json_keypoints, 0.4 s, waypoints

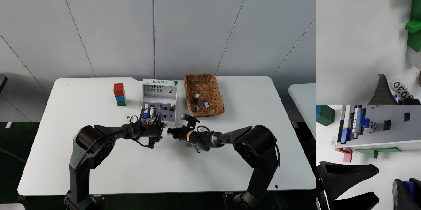R 334 -53 72, 53 52 -67, 2 -80 -60, 10. L 337 7 63, 35 -46 -82, 82 -28 50, 45. Camera -89 43 963, 55 -2 -84, -2 -100 1
{"right": {"points": [270.9, -114.8, 153.0, 334.1, -40.4, 81.6, 334.7, -64.7, 63.3]}, "left": {"points": [295.5, 62.3, 161.5, 363.6, -2.2, 79.8, 310.4, 16.3, 46.9]}}

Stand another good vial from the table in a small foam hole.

{"right": {"points": [315.2, -83.5, 211.7, 377.2, -39.4, 118.3, 376.0, -57.9, 110.9]}, "left": {"points": [265.1, 75.1, 145.9, 347.8, 32.0, 63.6, 309.4, 73.1, 29.7]}}
